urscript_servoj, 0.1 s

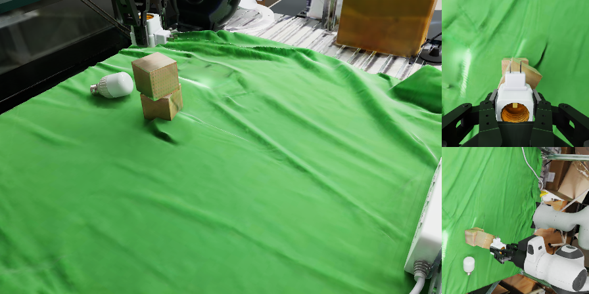R joints 12 11 1 -127 1 138 43, 531 122 173, -2 2 -100, -97 -23 1, 41. Camera 69 -334 418, 65 44 -62, 54 -84 -3
servoj([0.2099, 0.1980, 0.0095, -2.2169, 0.0225, 2.3998, 0.7534])
rq_move(131)

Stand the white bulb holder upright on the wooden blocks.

servoj([0.2169, 0.2014, 0.0062, -2.2494, -0.0048, 2.4444, 0.7675])
rq_move(249)
